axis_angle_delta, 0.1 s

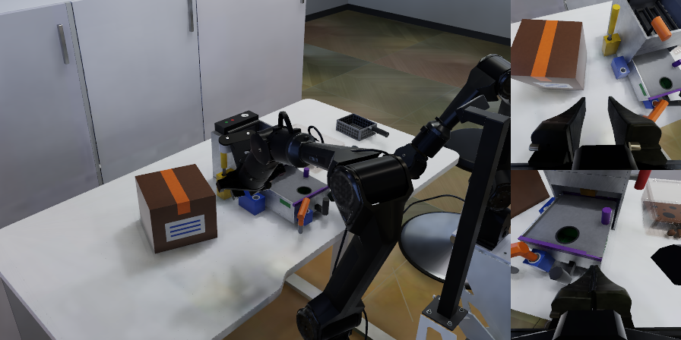R 282 -70 43, 74 19 -65, 24 -97 -1, 0. L 327 189 151, 56 -17 -81, -29 -96 0, 34. Camera -366 801 762, 63 -58 -52, -68 -73 0

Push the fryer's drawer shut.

right position: 4.5 0.2 0.3; rotation: -0.15 -0.64 0.75 1.3
left position: 0.0 0.0 0.0; gripper: 3.5
